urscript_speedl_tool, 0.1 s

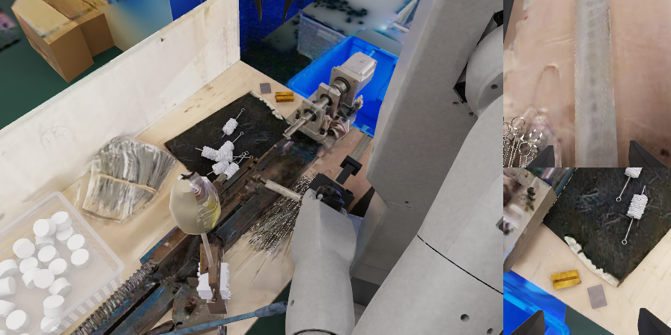R 51 639 895, -6 91 -42, -99 0 15, 55. L 204 909 555, 25 74 62, 80 19 -56, 45. Camera 893, 0 82 57, 100 0 0

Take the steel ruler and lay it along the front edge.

speedl(in_tool([0.000, 0.000, 0.000, 0.00, 0.00, 0.00]), a=5) # right
rq_move(97) # right
speedl(in_tool([0.176, -0.020, -0.127, -0.32, 0.02, -0.28]), a=5) # left
rq_move(125) # left
